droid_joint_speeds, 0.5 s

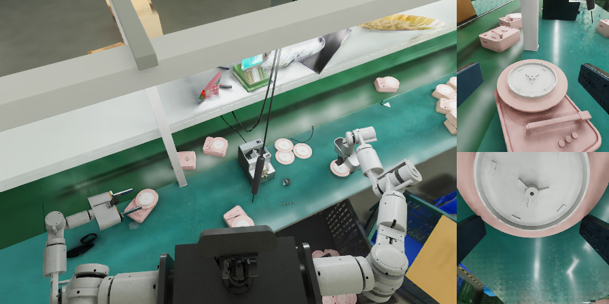R joints -22 57 32 -33 45 77 -111, 580 -634 38, 12 -32 -94, 94 34 1, 90. L joints -87 -57 76 -89 -101 75 81, 439 437 99, 47 -81 -35, -86 -50 -1, 93. Camera -103 21 1254, 56 -3 -83, -7 -100 -1

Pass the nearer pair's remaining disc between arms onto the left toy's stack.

[0.02, 0.10, -0.05, -0.39, 0.11, 0.30, 0.43, 0.12, 0.00, 0.00, 0.00, 0.00, 0.00, 0.00, 0.00, 0.00]
